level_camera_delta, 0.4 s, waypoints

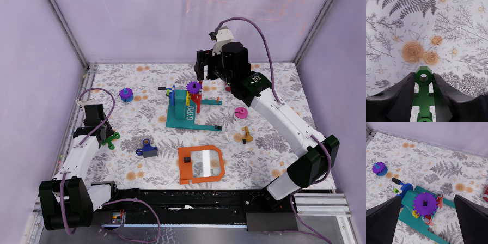R 72 606 598, -41 31 86, 91 12 39, 75. L -345 864 469, -28 75 60, 88 -4 47, 23. Camera 965, -1 86 51, 100 1 0

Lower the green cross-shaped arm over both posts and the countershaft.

R478512500491491519475 L535472540511510493477
